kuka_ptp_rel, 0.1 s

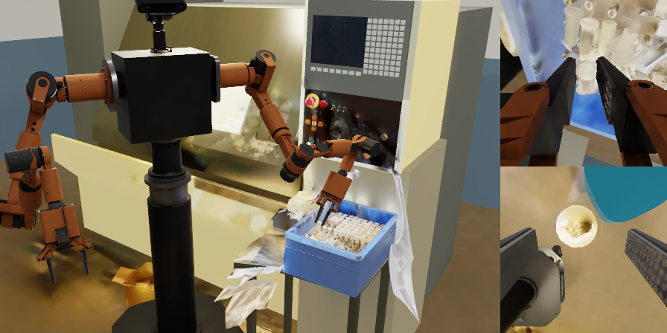R joints 117 -68 -83 -116 29 128 8, 366 -392 282, 25 4 -97, -1 -100 -4, 72. L joints 33 91 -11 97 -120 111 -29, 217 510 175, 2 -47 -88, 76 58 -29, 18. Torso joints 58. Base. Camera 1553 -477 992, -83 43 -34, 46 89 0

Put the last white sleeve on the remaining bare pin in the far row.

L: PTP_REL {A1 -0.51, A2 -0.69, A3 0.89, A4 -2.66, A5 3.62, A6 -0.85, A7 -6.97}
L: GRIP(13.7)
